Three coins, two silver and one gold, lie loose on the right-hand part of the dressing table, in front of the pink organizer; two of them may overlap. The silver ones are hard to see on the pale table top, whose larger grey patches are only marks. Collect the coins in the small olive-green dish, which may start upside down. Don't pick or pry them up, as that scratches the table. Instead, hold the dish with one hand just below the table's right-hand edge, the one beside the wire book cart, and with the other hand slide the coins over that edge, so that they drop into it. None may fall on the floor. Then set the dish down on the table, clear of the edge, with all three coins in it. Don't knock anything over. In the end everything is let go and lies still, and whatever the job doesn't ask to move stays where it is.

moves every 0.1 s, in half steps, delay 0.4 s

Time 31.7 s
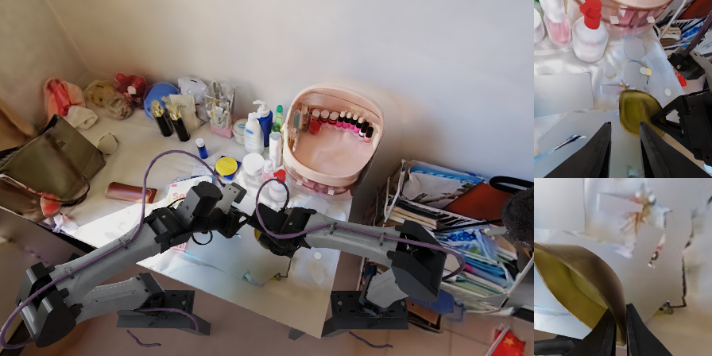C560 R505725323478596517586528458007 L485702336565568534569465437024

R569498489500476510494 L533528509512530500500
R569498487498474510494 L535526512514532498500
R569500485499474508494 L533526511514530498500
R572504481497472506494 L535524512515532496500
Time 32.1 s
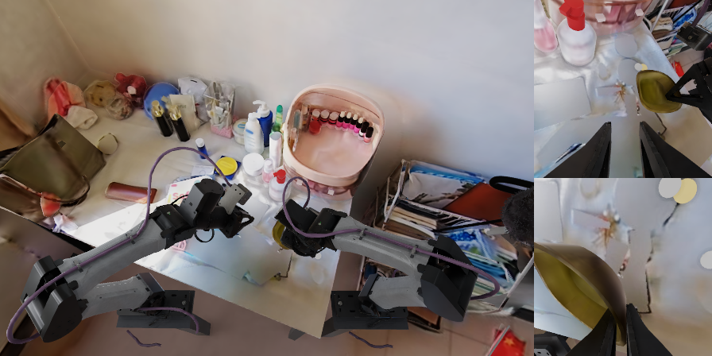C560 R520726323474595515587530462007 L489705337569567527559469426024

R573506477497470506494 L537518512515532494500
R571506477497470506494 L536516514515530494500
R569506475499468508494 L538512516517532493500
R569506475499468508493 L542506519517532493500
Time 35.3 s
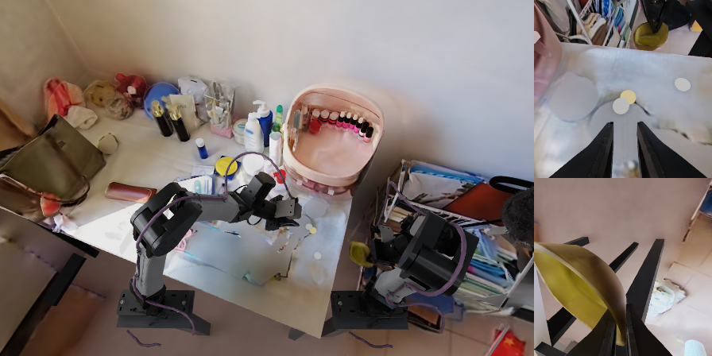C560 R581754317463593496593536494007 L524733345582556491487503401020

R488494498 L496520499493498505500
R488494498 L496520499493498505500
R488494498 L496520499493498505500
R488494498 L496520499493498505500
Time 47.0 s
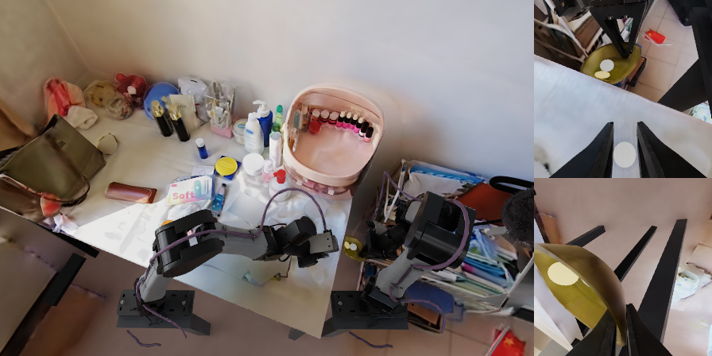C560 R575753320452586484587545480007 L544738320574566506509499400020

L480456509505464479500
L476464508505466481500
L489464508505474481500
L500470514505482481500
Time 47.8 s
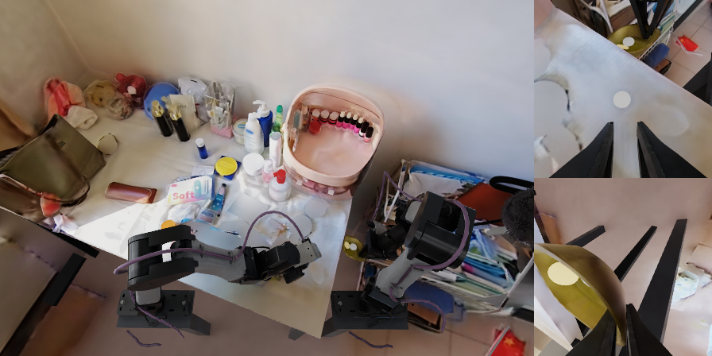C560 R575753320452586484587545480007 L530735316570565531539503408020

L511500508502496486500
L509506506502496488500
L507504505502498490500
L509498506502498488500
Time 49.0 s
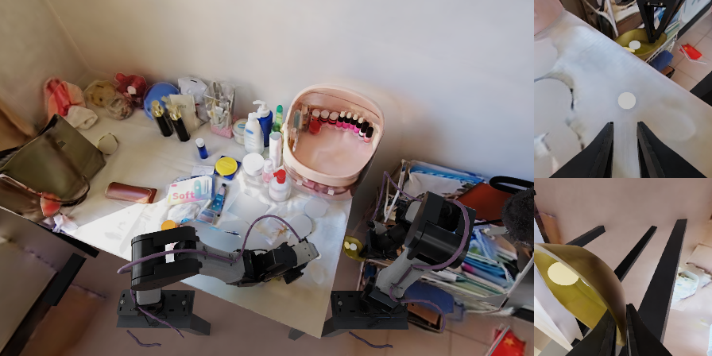C560 R575753320452586484587545480007 L530736317571561534541502409020

L509494506502498490500
L507496505501498492500
L507496505501498492500
L507496505501498492500
L507496505501498492500
L507496505501498492500
L507496505501498492500
L505496505501498492500
L503496505
L503496505
L504496503
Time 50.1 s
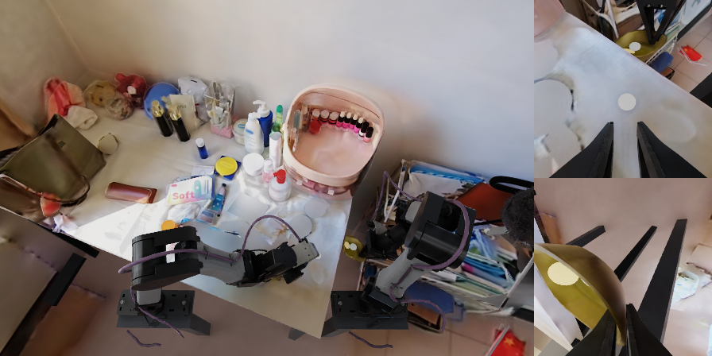C560 R575753320452586484587545480007 L531736317572560534542502409020

L504496503
L502498502
hold
hold
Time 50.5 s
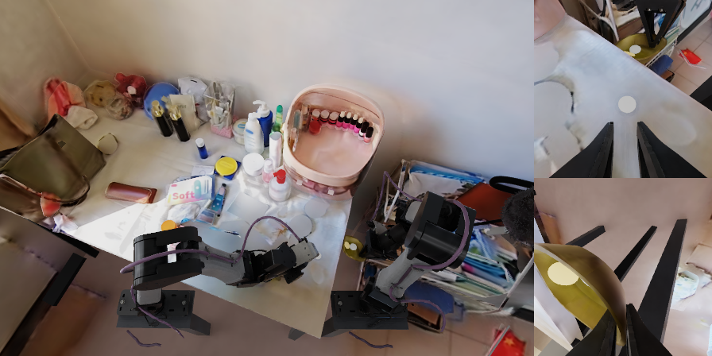C560 R575753320452586484587545480007 L531736317573559535542502409020

L506512503
L510526502
L512534504
L512528504
L515512505
L517504505501500492500
L519502507501500494500
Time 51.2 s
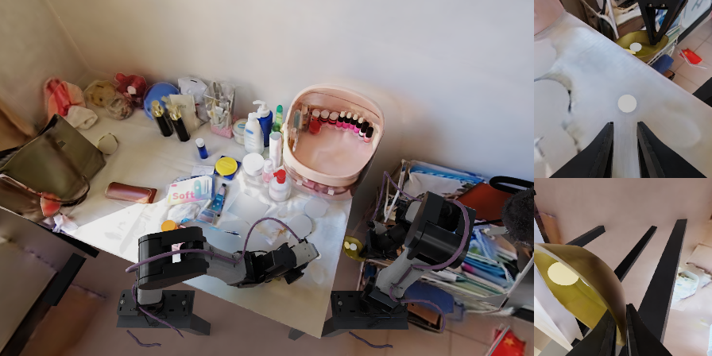C560 R575753320452586484587545480007 L531740318572560535542502409020

L523504508501500494500
L525508510
L524514512
L524520512
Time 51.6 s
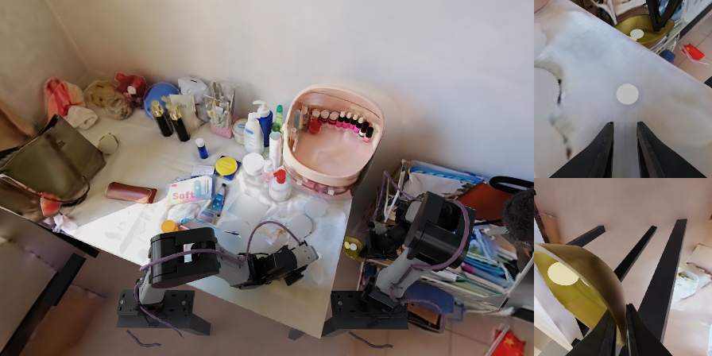C560 R575753320452586484587545480007 L532744318572560535542502409020

L522524512
L526528516497502506500
L525532518497502508500
L525534522496502510500
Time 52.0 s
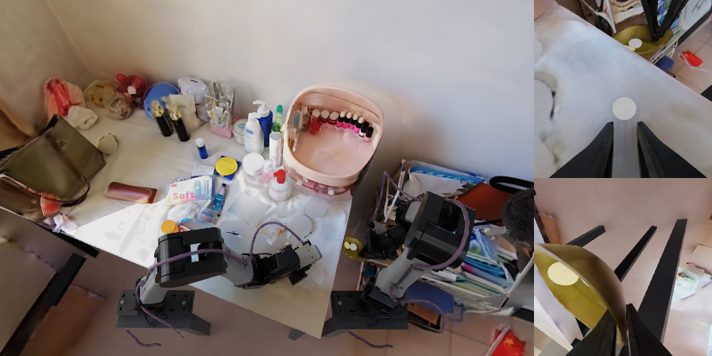C560 R575753320452586484587545480007 L536744319575556536542501409020

L523536522496502512500
L521536522496502514500
L521536522495504515500
L519536521495504515500
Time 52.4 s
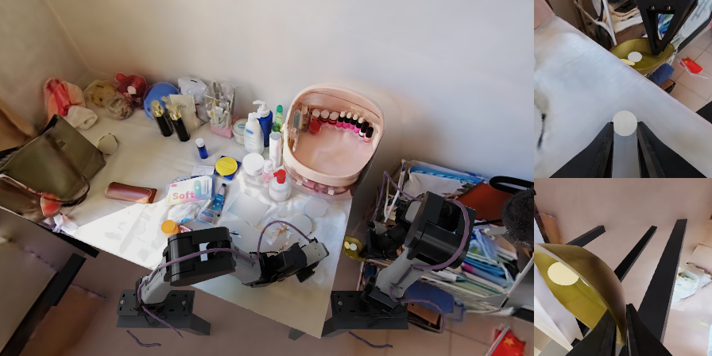C560 R575753320452586484587545480007 L542744321576553537543500410020

L519538521495504515500
L521538520495506515500
L521538520495508515500
L519538517495518515500
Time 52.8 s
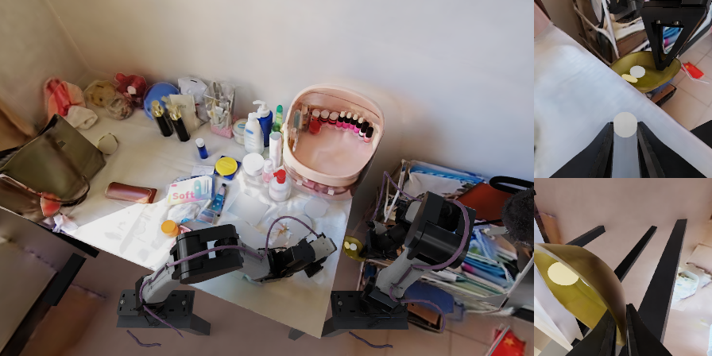C560 R575753320452586484587545480007 L548744325577552537544500410020

L518538515495528515500
L518538511495528515500
L523538508495526515500
L526540500495518515500
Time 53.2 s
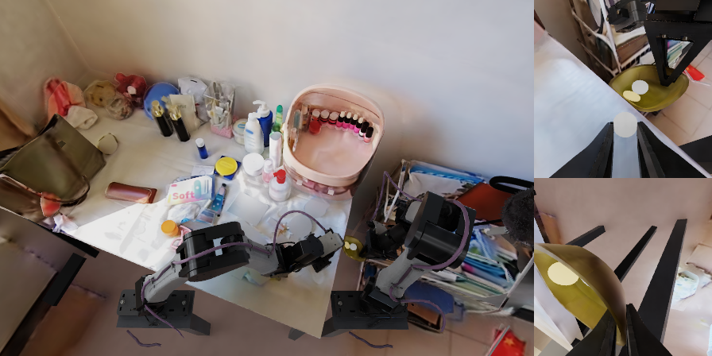C560 R575753320452586484587545480007 L555744329577552536542500409020

L529538499495514515500
L513504496495510515500
L499472494495508515500
L477444490495506515500
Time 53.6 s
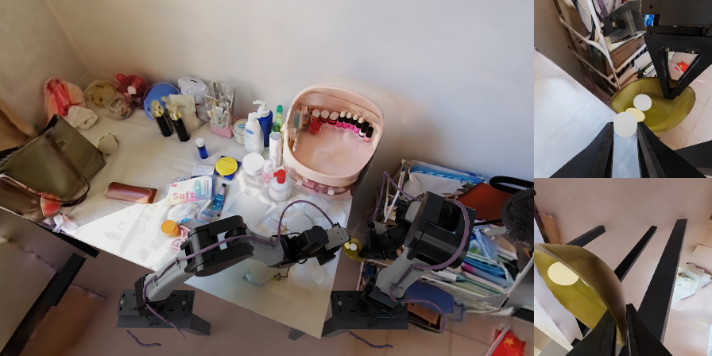C560 R575753320452586484587545480007 L560744332580552529534500406019

L465418488496506514500
L447410489496504510511
L431414489497502506511
L420434491497500506506
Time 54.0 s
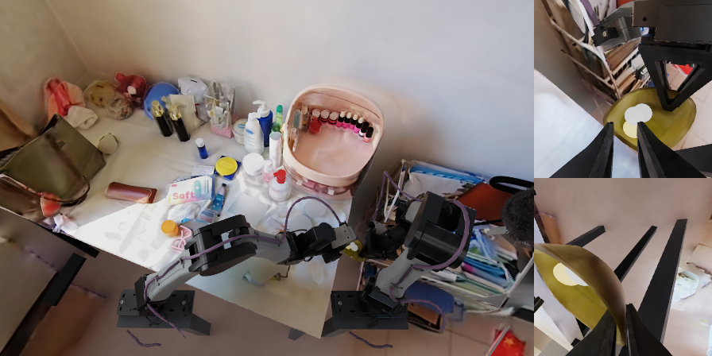C560 R575753320452586484587545480007 L563744332579556527532501405019

L416450493497500508510
L416452494497498508510
L416448493497498506506
L416442493497498504511
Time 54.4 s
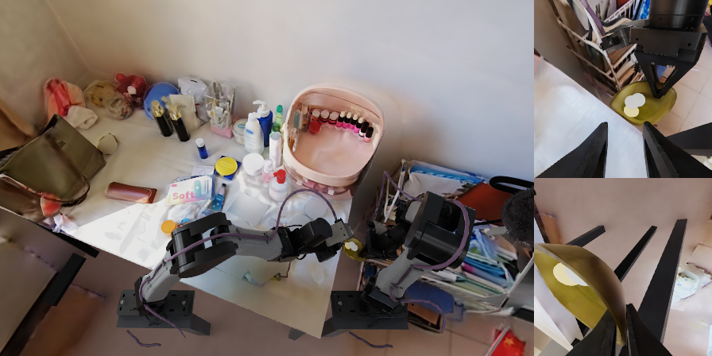C560 R575753320452586484587545480007 L555734330576560526532501405030

L416440493497498504511
L416446494497498506506
L414450492497498506511
L411456490495498507511
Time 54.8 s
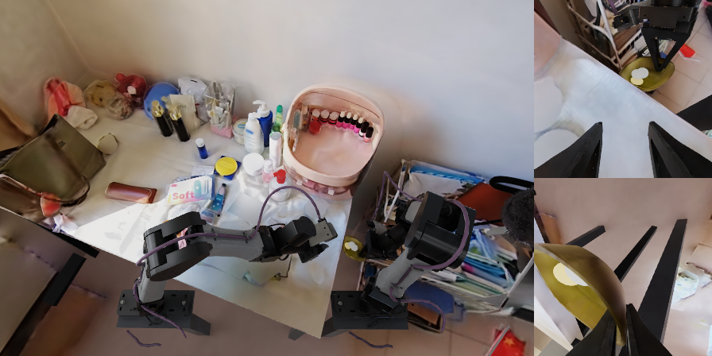C560 R575753320452586484587545480007 L539728328571565526534501406044

L409460487494500509506
L409460487494500509510
L407462487494500509510
L408466483494500509506
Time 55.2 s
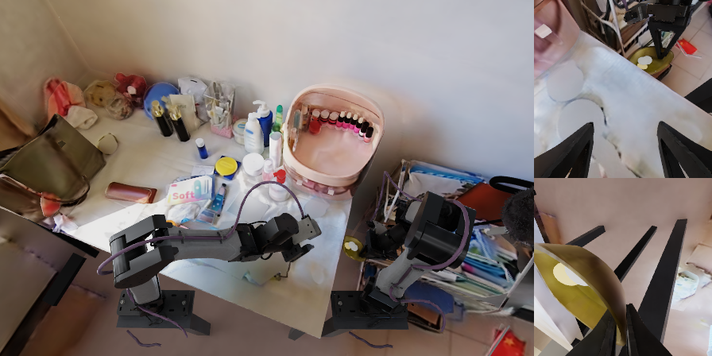C560 R575753320452586484587545480007 L528722327570566528536501407057

L406468483494500511511
L406470481494500511511
L410474481494502511506
L430484483494502511500
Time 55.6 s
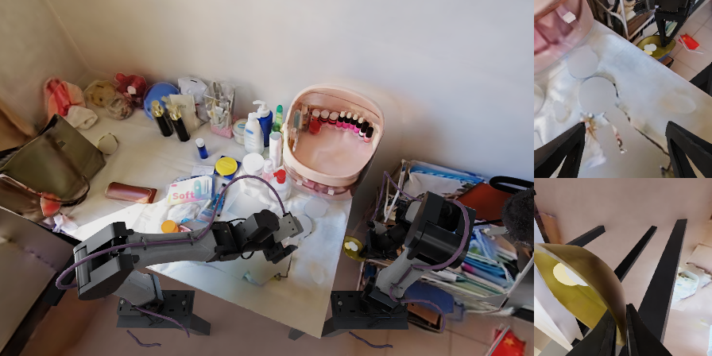C560 R575753320452586484587545480007 L513715326567569529539501408069

L440490482494504511510
L446494483494504511510
L446492485494502509506
L452488486495502505500
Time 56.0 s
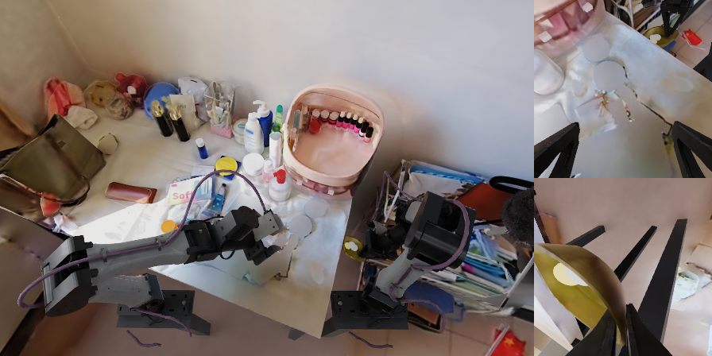C560 R575753320452586484587545480007 L502709325564571530541501409079

L460492485495504505500
L466494486495504505500
L470496487495504503500
L471492489
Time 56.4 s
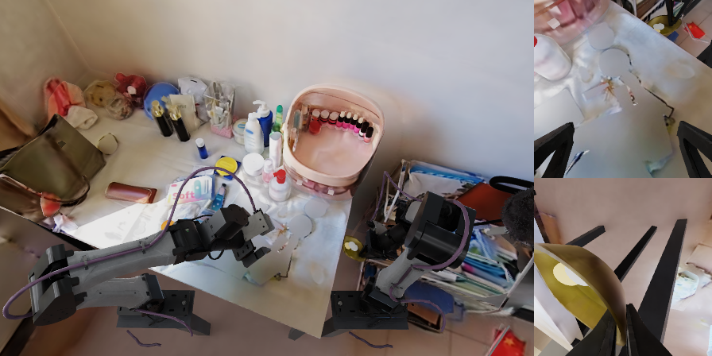C560 R575753320452586484587545480007 L495708324561573529542501409089

L471490489498504502500
L473490490
L480494489
L485496490
